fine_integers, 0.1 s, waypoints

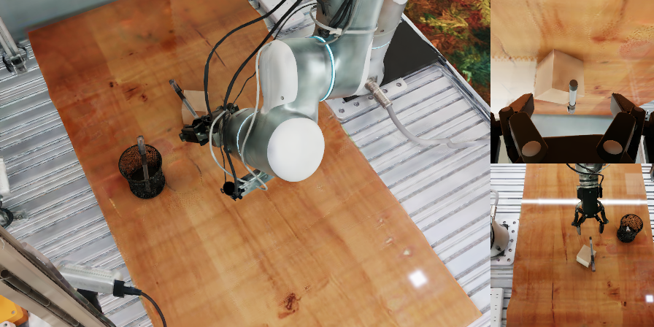R 430 0 91, 7 -69 -72, 100 10 0, 76. Camera 649 550 1001, -25 -40 -88, -88 48 3
43039,31,9050,16724,18391,-6781,7614

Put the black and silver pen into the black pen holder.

43213,-719,8339,16686,18498,-6707,5061
